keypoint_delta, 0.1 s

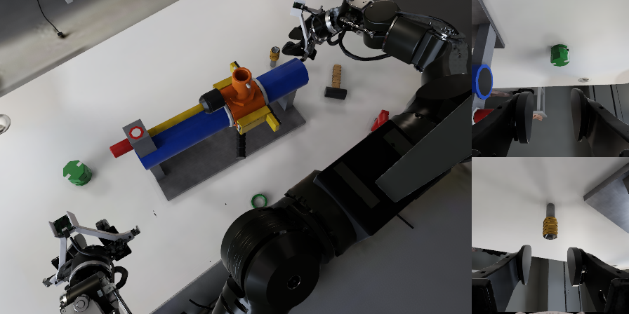R 147 735 633, -66 70 27, -37 1 -93, 49. L -267 630 100, -37 71 60, -85 0 -52, 38. Camera 852, 0 93 37, 100 0 0

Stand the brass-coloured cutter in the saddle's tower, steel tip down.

R498516498501501497501498506 L500500500496499498504499503
